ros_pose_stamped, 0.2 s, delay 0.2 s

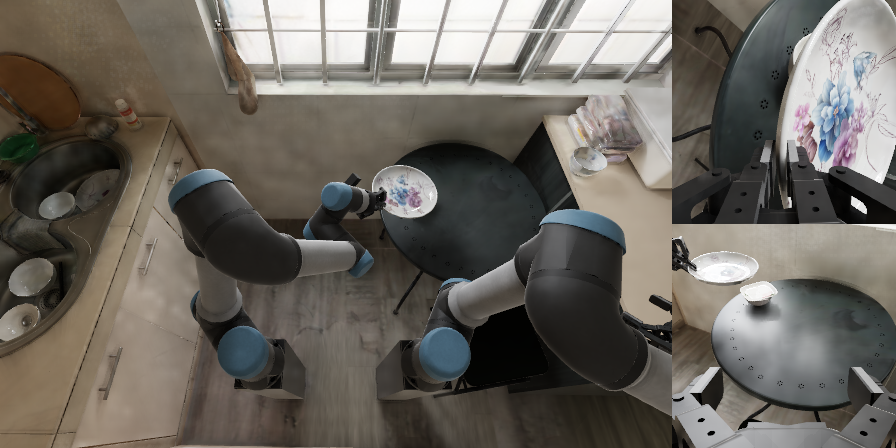R 84 -670 1085, 79 39 -47, 44 -90 0, 85. L 484 -128 892, 39 -54 -75, 42 -62 66, 8. Camera -132 14 1828, 50 1 -87, 1 -100 0
right_pose: {position: {x: 0.0837, y: -0.6704, z: 1.0855}, orientation: {x: -0.836, y: -0.192, z: -0.501, w: 0.117}}
right_gripper: {position: 0.0849}
left_pose: {position: {x: 0.4844, y: -0.1279, z: 0.8922}, orientation: {x: 0.893, y: 0.279, z: 0.113, w: 0.336}}
left_gripper: {position: 0.0075}

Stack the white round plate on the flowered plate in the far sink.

right_pose: {position: {x: 0.0836, y: -0.6704, z: 1.0854}, orientation: {x: -0.836, y: -0.192, z: -0.501, w: 0.117}}
right_gripper: {position: 0.0850}
left_pose: {position: {x: 0.5052, y: 0.0585, z: 0.9104}, orientation: {x: 0.867, y: 0.358, z: 0.148, w: 0.313}}
left_gripper: {position: 0.0003}
